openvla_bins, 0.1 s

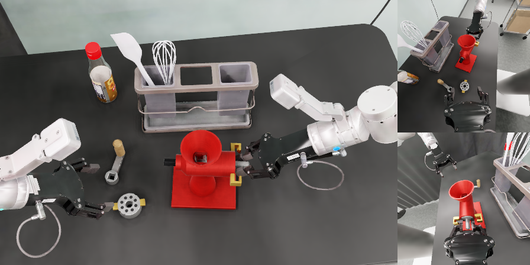R 82 59 804, -85 34 39, 4 -71 70, 23. L -171 93 736, 65 7 75, 42 79 -44, 69. Camera 841, 0 -49 -87

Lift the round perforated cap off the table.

131 126 127 127 124 134 85 128 129 131 128 128 128 253
